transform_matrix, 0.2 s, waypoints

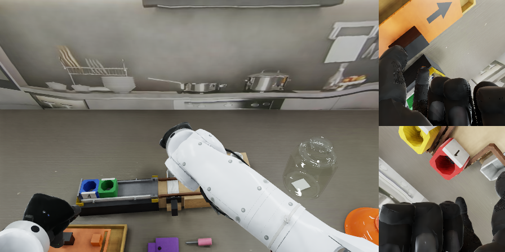R 562 18 112, 0 0 -100, -99 -14 0, 52, tips -31 -122 179, -33 -191 180, -13 -137 112, 2 -131 102, 13 -132 90. L 364 269 88, 6 -1 -100, 100 6 6, 31, tips -1 130 183, -3 176 182, 2 139 117, 13 138 107, 27 128 86. Camera 73 -8 682, 73 0 -68, 1 -100 1
right matrix: 0.136 -0.991 0.001 0.562 -0.991 -0.136 -0.001 0.018 0.001 0.000 -1.000 0.112; gripper: 0.052; thumb: -0.031 -0.122 0.179; index: -0.033 -0.191 0.180; middle: -0.013 -0.137 0.112; ring: 0.002 -0.131 0.102; little: 0.013 -0.132 0.090
left matrix: -0.059 0.997 0.057 0.364 0.998 0.059 -0.006 0.269 -0.009 0.057 -0.998 0.088; gripper: 0.031; thumb: -0.001 0.130 0.183; index: -0.003 0.176 0.182; middle: 0.002 0.139 0.117; ring: 0.013 0.138 0.107; little: 0.027 0.128 0.086

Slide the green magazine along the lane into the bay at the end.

right matrix: 0.133 -0.991 -0.002 0.553 -0.991 -0.133 -0.004 0.037 0.003 0.002 -1.000 0.109; gripper: 0.056; thumb: -0.030 -0.123 0.179
left matrix: -0.059 0.997 0.057 0.364 0.998 0.060 -0.006 0.269 -0.009 0.056 -0.998 0.088; gripper: 0.034
